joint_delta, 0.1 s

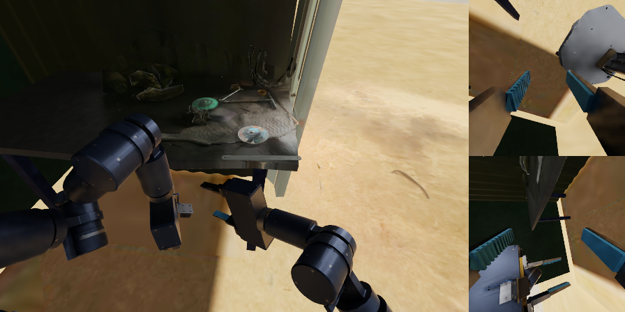R joints 121 -121 45 79 17 -53 -103, 483 159 98, 37 86 -34, -13 -31 -94, 91. L joints -134 -90 149 -122 -55 133 -35, 391 229 57, 0 -1 -100, -86 -51 1, 48. Torso joints 548. Base. Head 14 41. Camera 146 21 563, 73 18 -66, 24 -97 0

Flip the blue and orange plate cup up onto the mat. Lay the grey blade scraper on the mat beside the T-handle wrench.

R500500500500500500500499 L500500500500500500500499 B510502495 E500499
